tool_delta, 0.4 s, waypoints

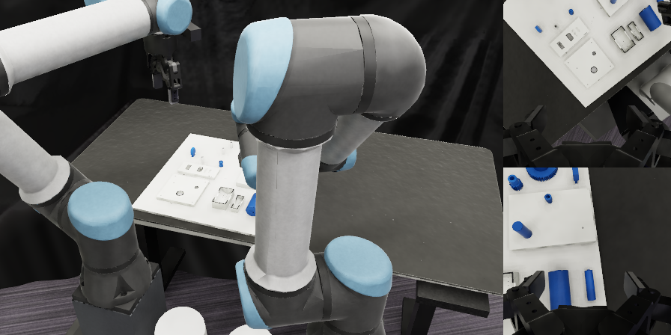R 52 734 979, 20 91 37, 90 -2 -43, 85. L -203 536 1055, -2 100 -1, 52 0 -85, 85. Camera 840, 0 58 81, 100 0 0

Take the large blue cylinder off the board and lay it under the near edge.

R424466499510511487500 L500500500
